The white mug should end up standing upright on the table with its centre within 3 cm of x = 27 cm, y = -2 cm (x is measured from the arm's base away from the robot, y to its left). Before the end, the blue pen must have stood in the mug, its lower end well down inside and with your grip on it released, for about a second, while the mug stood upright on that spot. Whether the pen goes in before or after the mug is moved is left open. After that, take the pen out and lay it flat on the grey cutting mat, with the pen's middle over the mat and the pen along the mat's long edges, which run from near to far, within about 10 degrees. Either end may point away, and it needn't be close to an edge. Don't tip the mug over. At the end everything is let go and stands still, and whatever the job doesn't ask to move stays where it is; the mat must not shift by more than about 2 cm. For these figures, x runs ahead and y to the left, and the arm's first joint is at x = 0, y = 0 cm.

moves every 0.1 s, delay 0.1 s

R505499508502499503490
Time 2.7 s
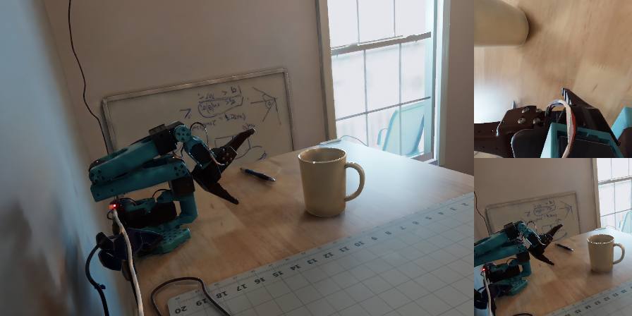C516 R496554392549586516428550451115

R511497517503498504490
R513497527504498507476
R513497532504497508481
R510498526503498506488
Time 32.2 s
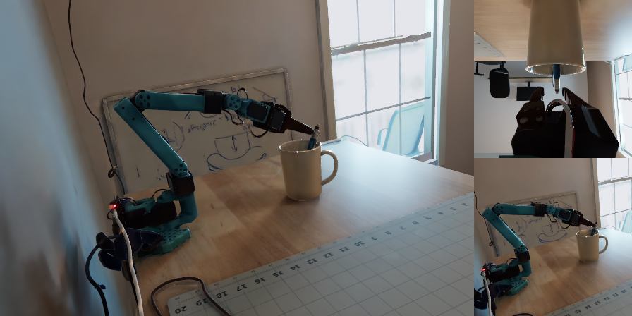C516 R529531404582548531465500594026

hold
hold
hold
R504502501501500499500
R508505502
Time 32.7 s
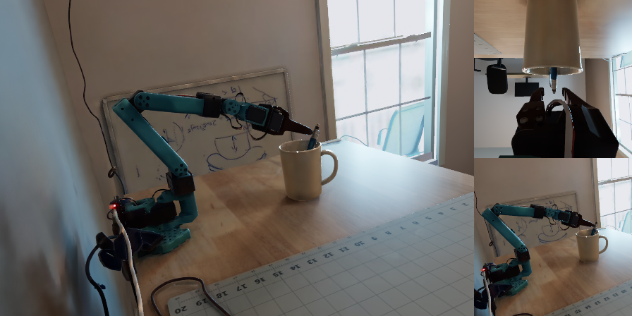C516 R529531405584543533463500593026

R508508502499500500500
R507505502
R507503501
R507503501499500498500
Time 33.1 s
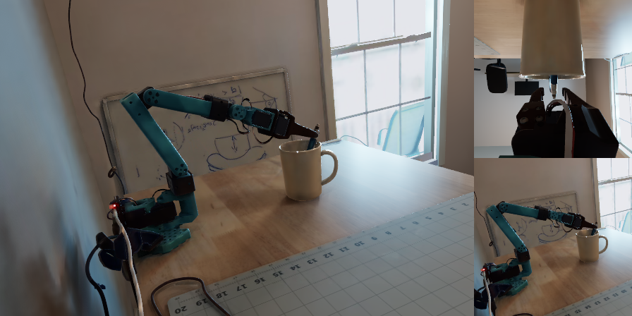C516 R531533406584543533463500593026

R507503500
R507504498
R505502498499501499500
R503500499499500500474
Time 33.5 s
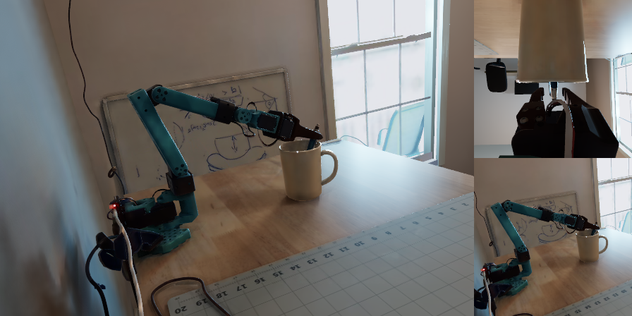C516 R533535407584542533463500593026

R502499499499500500474
R501500498499500499485
R501502498498500500492
R501501499499500500492
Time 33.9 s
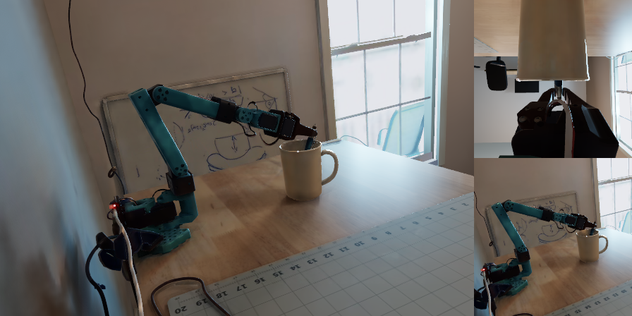C516 R534534407585541534463500593009

R501501499499500500492
R501501498
R501501499
R501501498
R501501498
R501502498
R501501498
R501501499
R501501498
R500502498
R501501498
R501500499
hold
R501501499
R502490499499500499492
R502480498500500497492
R502465498502501494492
R503454498503501493492
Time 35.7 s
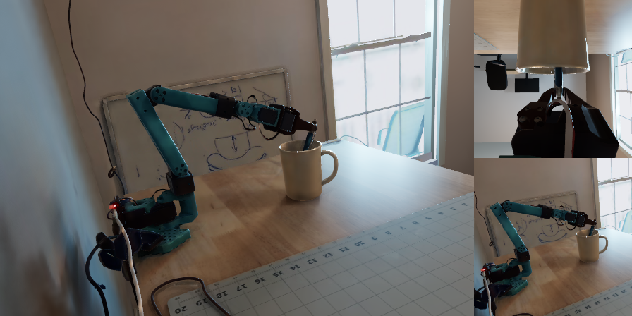C516 R534532407585541533463500593009

R502448497503501492492
R501447496503501491492
R501454496503502492492
R501463496502502495492
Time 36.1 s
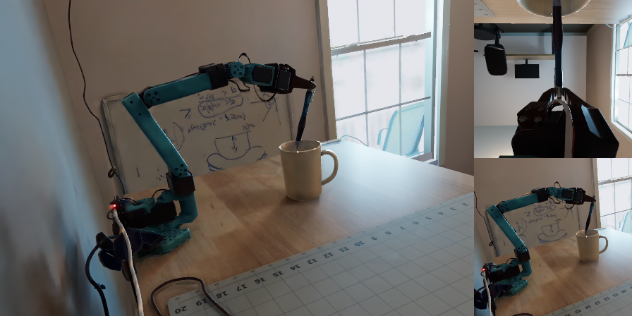C516 R534509407589529535463500593009

R501481496
R502496497
R502502497
R501501497
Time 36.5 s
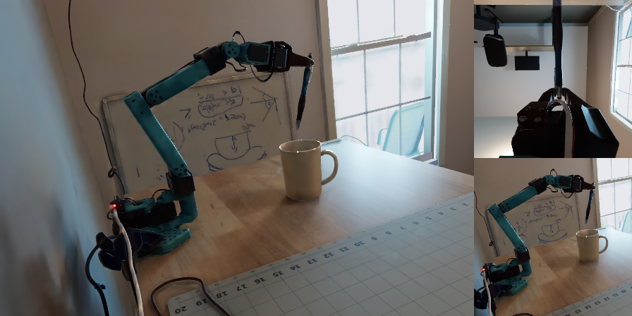C516 R534502407590525535464500593009

R501501497
R502500497
R502501497
R502501497
R501500497
R501501497
R501500497
R501500497
R501501497
R504503491496503502492
R505504485493505505492
R507505477490507508492
R508506473486507509492
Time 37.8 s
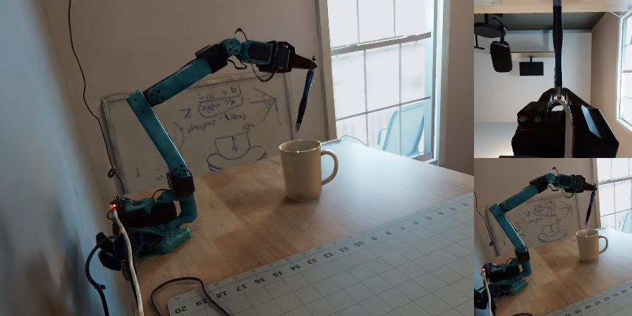C516 R535503403590532530468501595009

R507507471485506510492
R506506471486506510492
R504507470487505511492
R503509470487505512492
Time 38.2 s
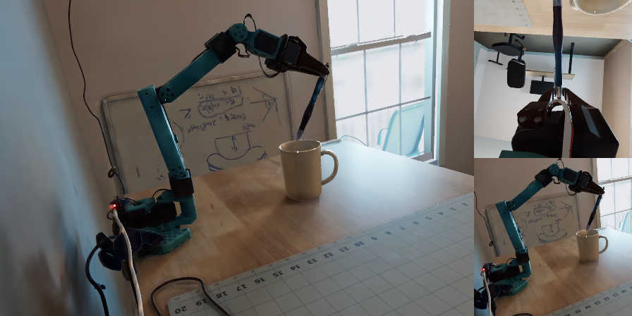C516 R537506392585550515476513596009

R503515469488504513492
R501522469488504514492
R500514480492502509492
R499516482494501509492
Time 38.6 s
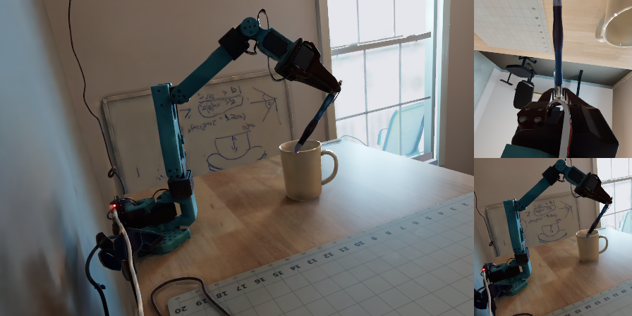C516 R538512381575566502479522595009

R498524477492501511492
R498523478493501511492
R498523479494501511492
R496525475494501513492
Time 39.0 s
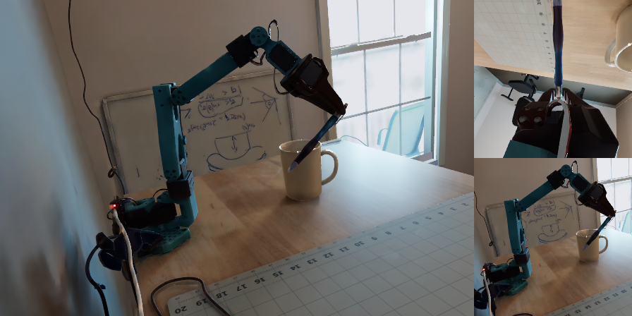C516 R537520374565575495478525594009

R496524478495501512492
R495524478496501512492
R493526476496501513492
R494523479497500512492
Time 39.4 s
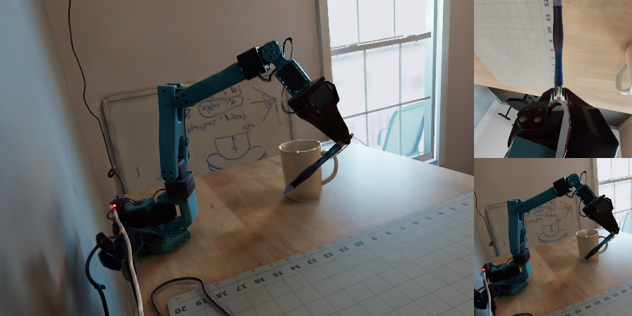C516 R535530366552585490476526594009

R493522479498500512492
R492526477499500513492
R492522479499500511492
R491522480500499512492
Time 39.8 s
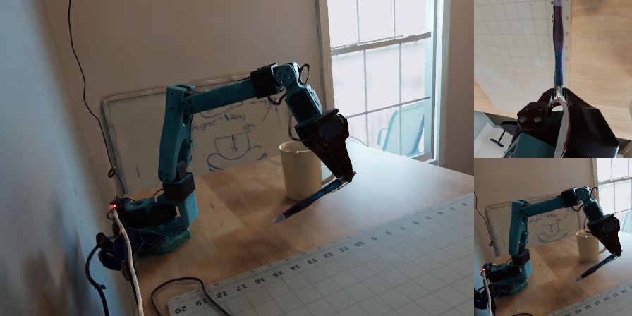C516 R532540357537592488474522594009

R489525478501499513492
R491522481501499511492
R493520486502498509492
R494519489502498509492
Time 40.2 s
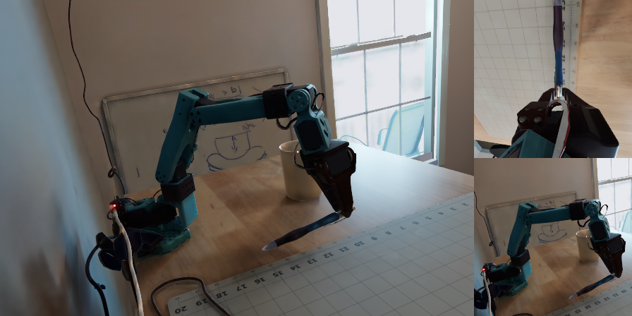C516 R529549351523597490472516594009

R493518491503499508492
R495513493502499506492
R497511495501498505492
R498510496501498503492
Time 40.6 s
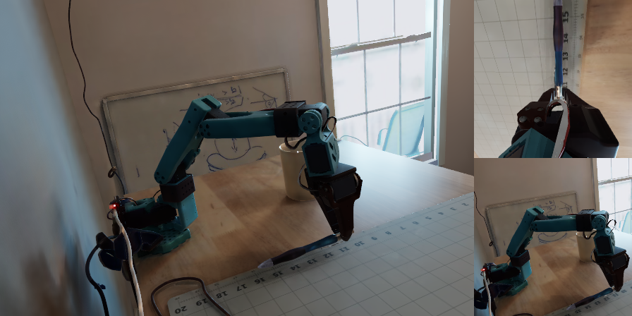C516 R528555348513599493471511595009

R497509497501498503492
R498507497501498503492
R498508497501498503492
R498505497
